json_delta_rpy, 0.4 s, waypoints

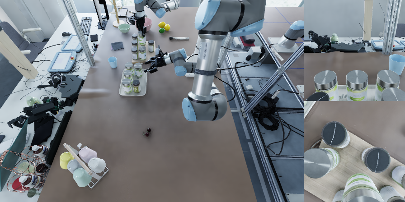R 517 -202 199, -1 -1 -100, 58 -82 0, 65. L 465 208 177, 91 1 -42, 1 -100 0, 86. Camera 363 1110 1018, 3 -57 -82, -100 -4 -1

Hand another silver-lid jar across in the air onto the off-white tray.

{"right": {"position": {"x": 2.0, "y": 22.3, "z": 49.0}, "rotation": {"roll": 0.1, "pitch": -0.1, "yaw": 8.3}, "grip": 0.28}, "left": {"position": {"x": 0.3, "y": 0.0, "z": 0.4}, "rotation": {"roll": 0.1, "pitch": 0.0, "yaw": 0.0}}}
